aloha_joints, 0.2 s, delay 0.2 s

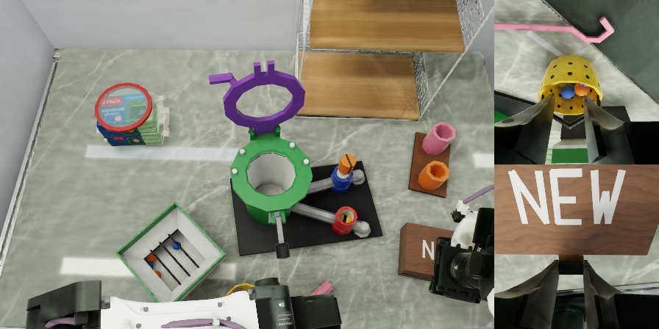R joints -16 60 33 -50 -1 -6, 150 -345 48, 24 -4 -97, -17 -99 0, 26. L joints -81 104 74 -61 0 56, 84 10 66, 1 1 -100, -69 72 0, 31. Camera 6 -4 869, 43 5 -90, 5 -100 -3
[-1.419, 1.810, 1.296, -1.061, -0.005, 0.983, 0.36, -0.278, 1.047, 0.573, -0.865, -0.025, -0.100, 0.31]

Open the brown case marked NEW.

[-1.419, 1.810, 1.296, -1.061, -0.005, 0.983, 0.36, -0.256, 1.179, 0.908, -1.080, -0.017, -0.080, 0.28]
